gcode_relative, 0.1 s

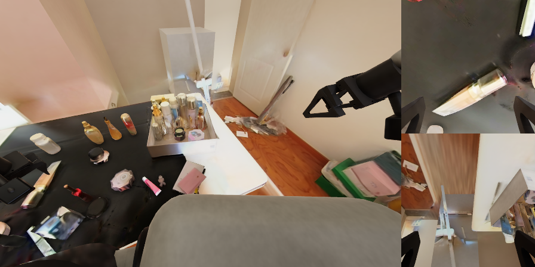R 350 -250 313, 42 19 -89, -41 91 0, 89. L 210 565 132, 6 13 -99, -89 46 0, 84. Base. Camera 62 60 508, 70 1 -71, 2 -100 1

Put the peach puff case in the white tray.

T2 G91 G1 X-1.3 Y0.6 Z-1.9 A-0.5 B-0.4 C0.5 S84.7
